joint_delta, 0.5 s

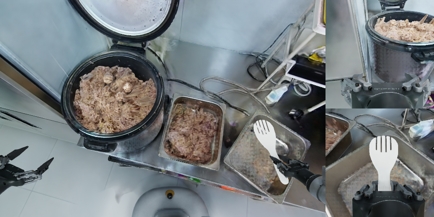R joints -162 39 96 133 69 -30 -3, 277 -421 122, 60 9 -80, 14 -99 -1, 30. L joints 142 -53 -113 -122 -52 34 52, 302 458 274, 75 -32 -58, -39 -92 0, 102. Camera 180 52 876, 40 -1 -91, -4 -100 0

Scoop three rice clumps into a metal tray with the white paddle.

R517548481432344575293470
